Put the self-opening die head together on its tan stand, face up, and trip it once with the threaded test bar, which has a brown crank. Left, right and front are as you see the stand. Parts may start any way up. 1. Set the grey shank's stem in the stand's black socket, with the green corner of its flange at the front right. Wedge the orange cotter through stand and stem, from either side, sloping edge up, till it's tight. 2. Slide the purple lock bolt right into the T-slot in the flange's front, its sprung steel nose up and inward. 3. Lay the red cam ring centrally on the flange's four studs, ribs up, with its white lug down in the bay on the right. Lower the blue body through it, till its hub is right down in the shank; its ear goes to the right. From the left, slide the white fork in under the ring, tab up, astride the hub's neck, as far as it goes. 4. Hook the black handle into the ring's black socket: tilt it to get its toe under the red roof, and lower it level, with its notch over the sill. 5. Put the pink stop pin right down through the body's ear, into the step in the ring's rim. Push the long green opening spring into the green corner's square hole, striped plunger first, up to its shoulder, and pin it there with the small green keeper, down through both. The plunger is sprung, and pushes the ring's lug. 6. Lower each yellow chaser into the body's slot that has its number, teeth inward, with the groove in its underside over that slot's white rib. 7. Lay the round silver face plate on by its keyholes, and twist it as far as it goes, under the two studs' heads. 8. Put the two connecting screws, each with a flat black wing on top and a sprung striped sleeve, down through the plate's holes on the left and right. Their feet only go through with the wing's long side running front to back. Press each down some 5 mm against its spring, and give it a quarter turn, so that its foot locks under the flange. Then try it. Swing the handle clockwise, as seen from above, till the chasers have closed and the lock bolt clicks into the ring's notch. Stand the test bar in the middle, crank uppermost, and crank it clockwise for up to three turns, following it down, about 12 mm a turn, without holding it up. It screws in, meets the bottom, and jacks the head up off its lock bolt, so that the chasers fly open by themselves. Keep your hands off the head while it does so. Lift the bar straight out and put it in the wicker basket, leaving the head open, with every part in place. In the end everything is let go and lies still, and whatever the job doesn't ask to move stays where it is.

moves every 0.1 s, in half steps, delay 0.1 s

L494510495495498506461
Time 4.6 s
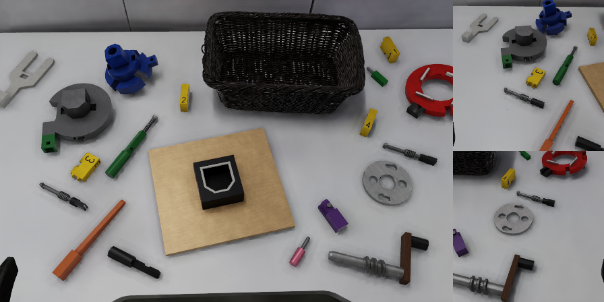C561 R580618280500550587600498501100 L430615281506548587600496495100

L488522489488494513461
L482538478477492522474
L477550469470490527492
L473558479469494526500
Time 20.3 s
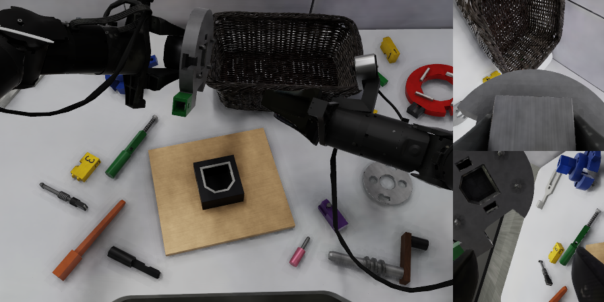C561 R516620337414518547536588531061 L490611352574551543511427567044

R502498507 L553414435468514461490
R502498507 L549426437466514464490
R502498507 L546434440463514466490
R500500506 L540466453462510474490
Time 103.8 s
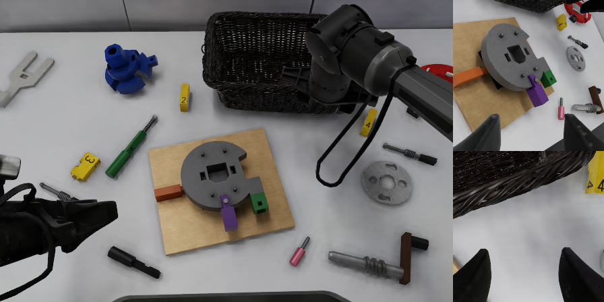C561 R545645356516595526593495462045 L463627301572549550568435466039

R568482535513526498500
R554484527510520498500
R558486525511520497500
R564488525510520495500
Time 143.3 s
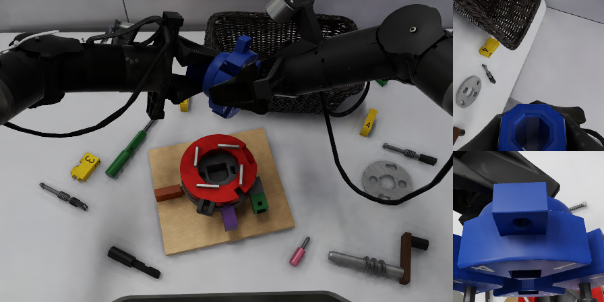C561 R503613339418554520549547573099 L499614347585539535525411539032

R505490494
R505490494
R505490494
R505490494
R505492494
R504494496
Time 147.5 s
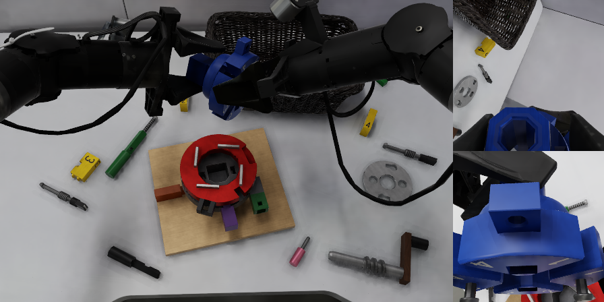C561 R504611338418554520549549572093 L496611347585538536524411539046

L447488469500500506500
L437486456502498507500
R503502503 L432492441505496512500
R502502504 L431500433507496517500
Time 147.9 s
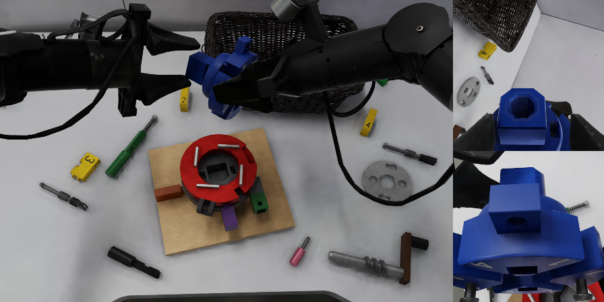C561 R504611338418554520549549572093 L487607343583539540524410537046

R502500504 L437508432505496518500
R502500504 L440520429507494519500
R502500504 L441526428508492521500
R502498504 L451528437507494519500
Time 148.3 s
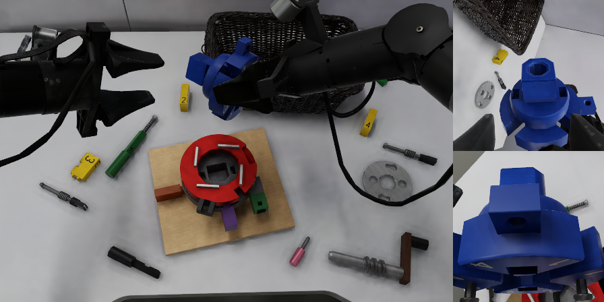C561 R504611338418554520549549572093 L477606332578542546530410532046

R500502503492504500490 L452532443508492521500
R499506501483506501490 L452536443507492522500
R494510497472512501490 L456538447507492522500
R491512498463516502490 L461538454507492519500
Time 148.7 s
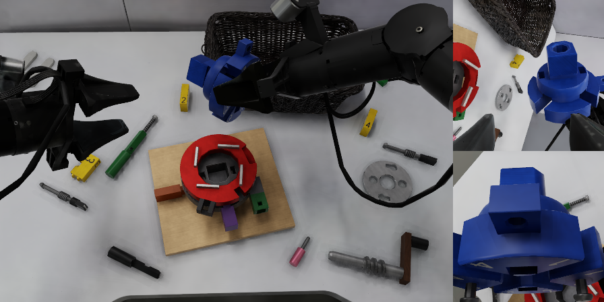C561 R504613337419556518552554567093 L470608323572546552537411528046

R489512498458520502490 L474532472502494513500
R487510499456520504490 L484526485499498510500
R489510498455522502490 L491522495497500506500
R490512499455522502490 L493520496497500506500
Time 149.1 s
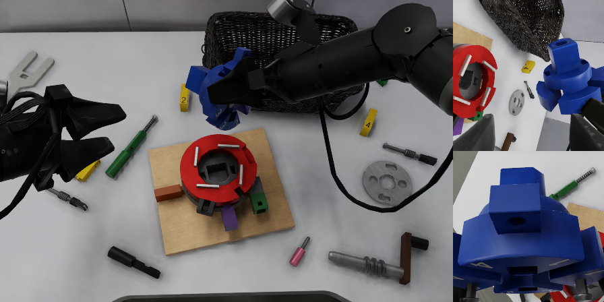C561 R502615336420559513558568546093 L467609320569548554539412527046

R490512499453524501490 L496518496497500506500
R490512499455524499490 L496518496
R490512499455524499490 L496518496
R492512500456524498490 L496518496
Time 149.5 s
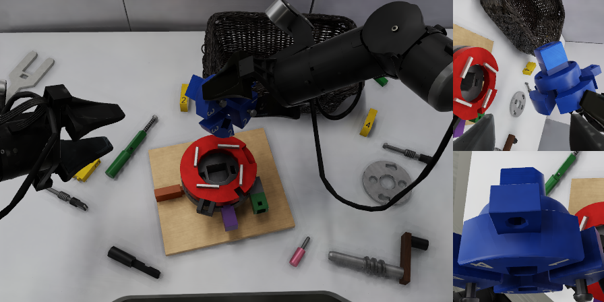C561 R501618334422562508563576518093 L467609320569548555539412527046

R492514500456526498490 L496518496
R493514499457526497490 L496518496
R493514499457526497490 L496516496
R493514499456526495490 L498514496
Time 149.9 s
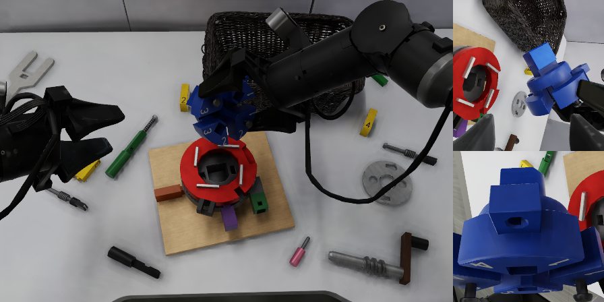C561 R500620333424565504565575490093 L467610320569548554540412527046

R493514499457528494490 L498514496
R493514499457528494490 L497514497
R493514499459530492490 L497512497
R494514500459530492490 L498512496
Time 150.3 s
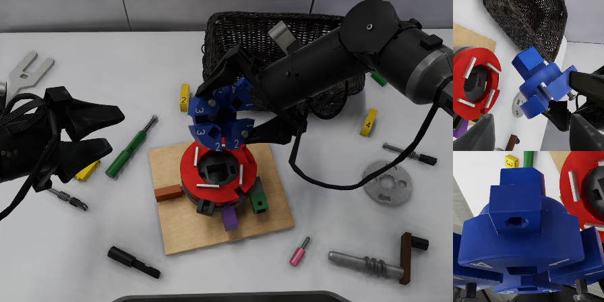C561 R499623332427569499564567462093 L467610320568548555540413527046

R494514500459530492490 L498512496
R496516499459530492490 L498512496
R496516499460530491490 L497512497
R496516499461532489490 L497512497
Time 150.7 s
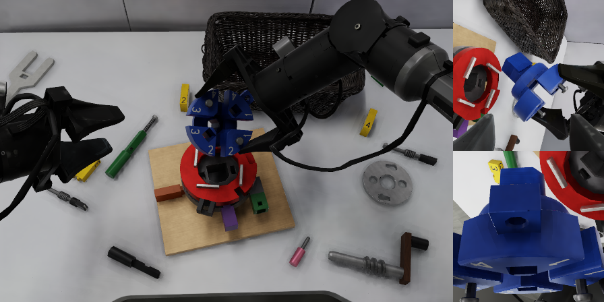C561 R499625331431572495558552438093 L467610320568548555540413527046

R496516499461532489490 L497512497
R496516499461532489490 L498512496
R497518500461532489490 L498512496
R499518499461534486490 L500510497
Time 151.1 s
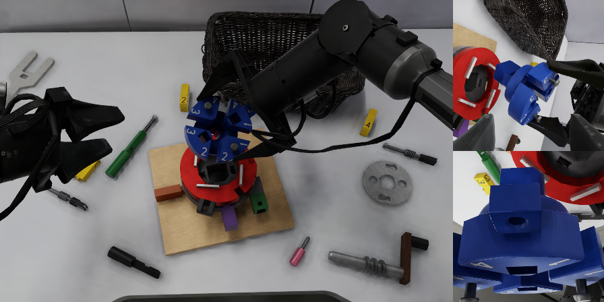C561 R498628330434575492548534419093 L467611320568549554540413527046

R499516499464532486490 L500510497
R499516499465532488490 L499508499
R499514499470528489490 L499508499
R500512500474524490490 L499508499
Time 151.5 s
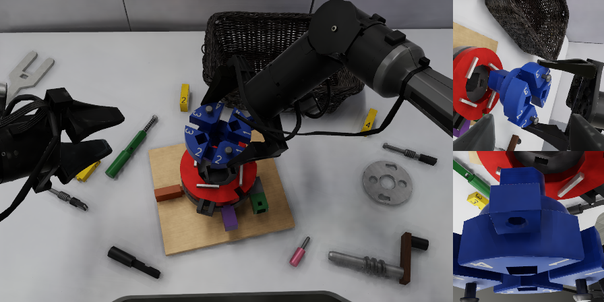C561 R498630329438578489534514407093 L467611320568549554541413528046

R499510501478520491490 L499508499
R499508501483516492490 L499508499
R499508501487512494490 L499508499
R499508501488510495490 L499508499
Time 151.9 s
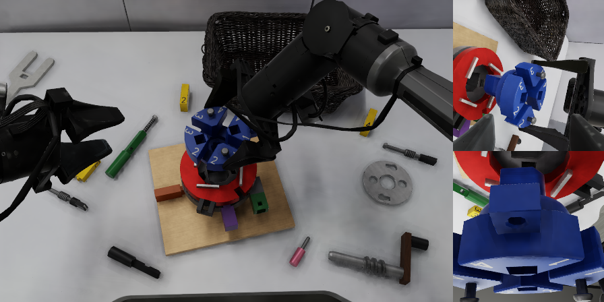C561 R498631329440579487526504404093 L467611320568549554541413528046

R500506503493506496490 L499508499
R500504503496504499490 L499506499
hold
hold
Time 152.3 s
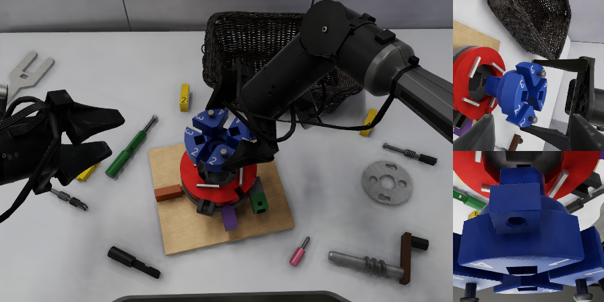C561 R498632329441579487524502403093 L467611320568550554541413528046

hold
hold
hold
hold
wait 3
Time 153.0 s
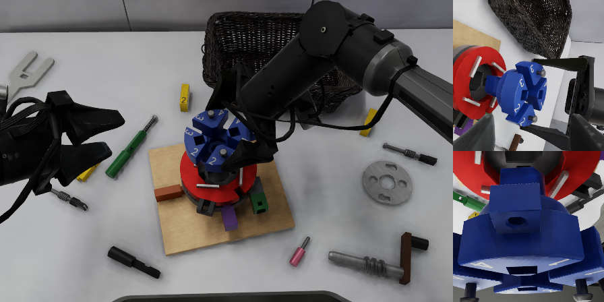C561 R498632329441579487523501403093 L467612319568550554541413528046

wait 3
R499514501500502500490
R500526503
R499532504500504500490
R500534503
R500530503500506500490
R500526503
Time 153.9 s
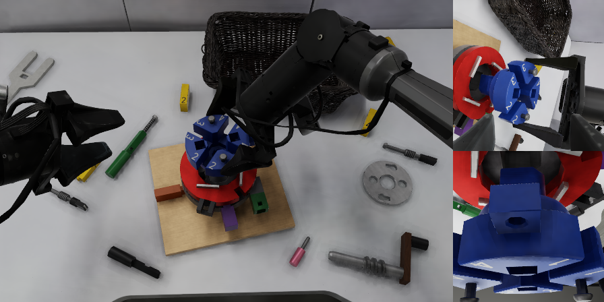C561 R498636329441580486522499402093 L467612319568550554541413528046

R499522501
R499522501
R499522501501504501490
R501520501
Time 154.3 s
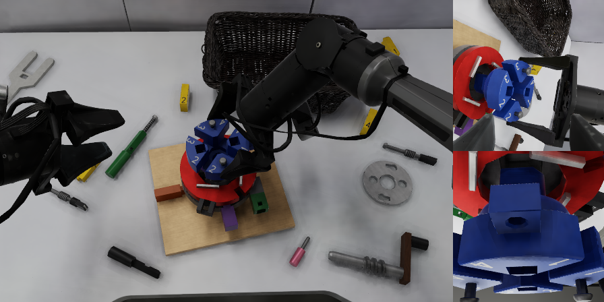C561 R498639329441580487520499402093 L467612319568550554541413528046

R501514501
R500508500
R499506501
R500506500
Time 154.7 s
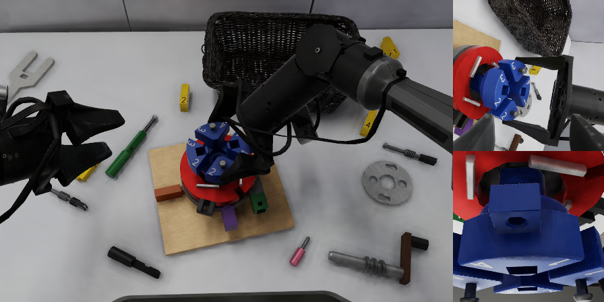C561 R498640329441580488520500402093 L467612319568550554541413528046

R500506500
R500506500
R500504500
R500504500
R500506500
R500504500
R501504501
R501504501
R500504500
R501508501
R500512503
R500516503
R502520504
R501522501
R501522501
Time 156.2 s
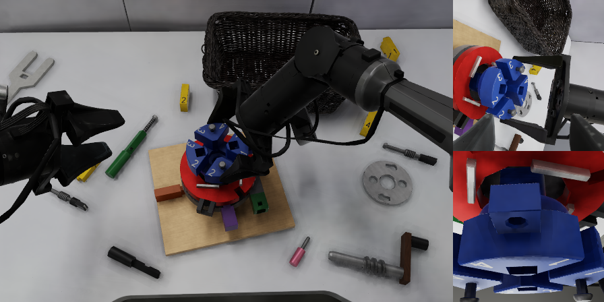C561 R498642329441579488520500402093 L467612319568550554541413528046

R501518501
R501514501
R503510500
R503508500
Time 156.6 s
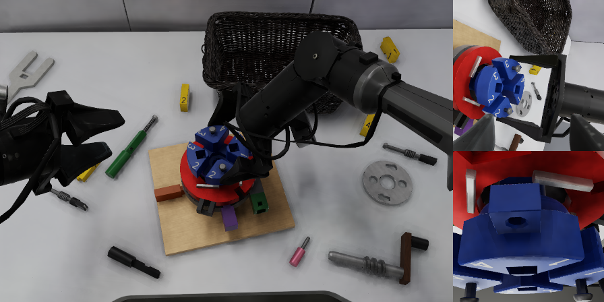C561 R498643329441580488520500402093 L467612319568550554541413528046

R503506500
R501506501
R501506501
R501506501
R501506501
R503506500
R503506500
R500504500
hold
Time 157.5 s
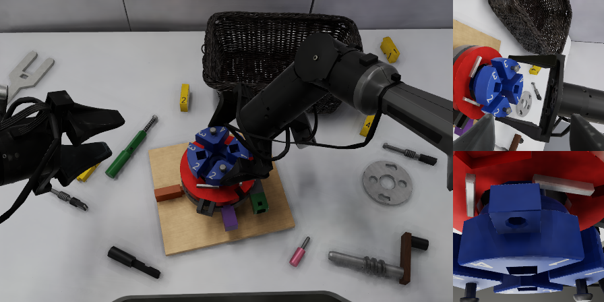C561 R498644329440579488520500402093 L467612319568550554541413528046

hold
R500512500
R500522500
R500526500
R500524500
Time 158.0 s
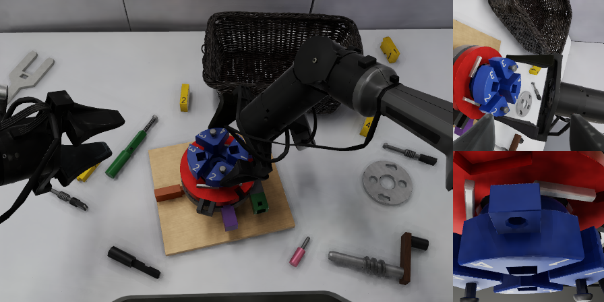C561 R498646329440579488519500402093 L467612319568550554541413528046

R500520500
R501516499
R501516499
R501518499
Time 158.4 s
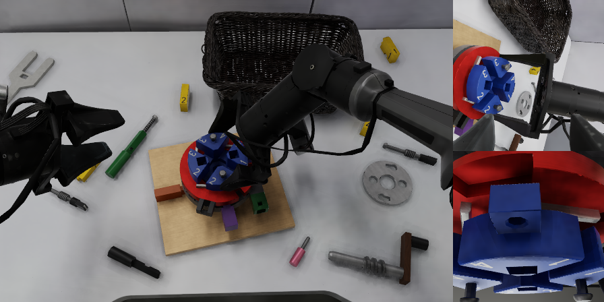C561 R498649329440579488519500402093 L467612319568550554541413528046

R500514500
R500514500
R503514500
R503514500
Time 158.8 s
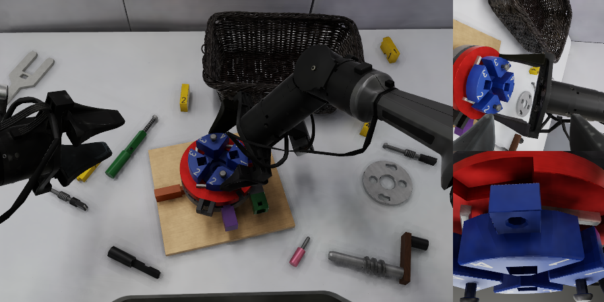C561 R498649329439579488519500402093 L467612319568550554541413528046

R503514500
R501514501
R503514500
R503512500
R501512501
R501514501
R503514500
R501514501
R501514501
R503512500
R503514503501500499514 L496500513502504507500
R503514503501500499507 L490502526505508512500
R501512501501500499506 L477504549510514525500
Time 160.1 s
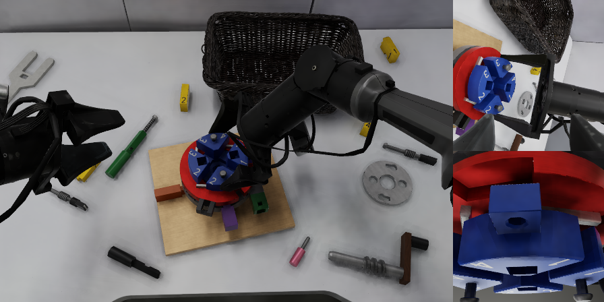C561 R498649330439578489519501402099 L465613322567552553545415527046

R503512497 L465506566515518535500
R504514496 L474504547511514526500
R511504497 L470508545511516526500
R517494496496498496500 L464512551511518529500
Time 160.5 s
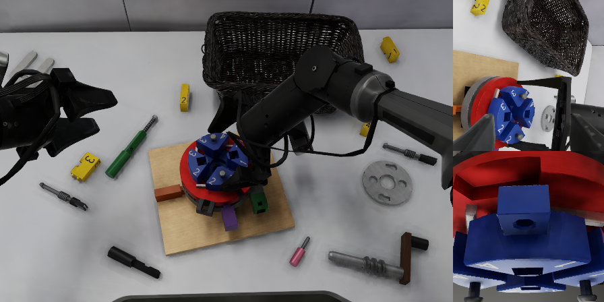C561 R498649330439578490519502402099 L461614330562558552557421520046

R517492493496498496500 L466510550510516528500
R527478497 L460514553510518528500
R537464498501498496500 L453518555510518531500
R538460499 L457516550509518529500
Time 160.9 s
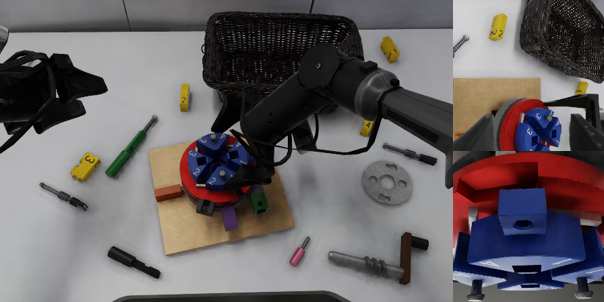C561 R500646330439578489518501402099 L454617340557565550570430512046

R551454500511500497500 L453520549509518529500
R562450497520500496500 L450522549506520529500
R571448496525500496500 L447524549506520529500
R576454490529498494500 L443528548506520529500
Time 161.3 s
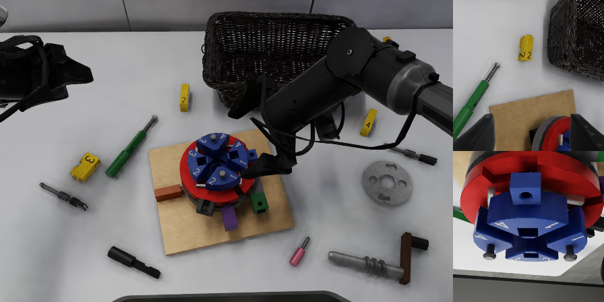C561 R508637331438579497517510402099 L446622348550572547581442503046

R577460486531500493500 L439530547504520528500
R576464485531500493500 L437530546503520530500
R573470485531500493500 L434534543501520528500
R569476484531500490500 L434536540501520528500
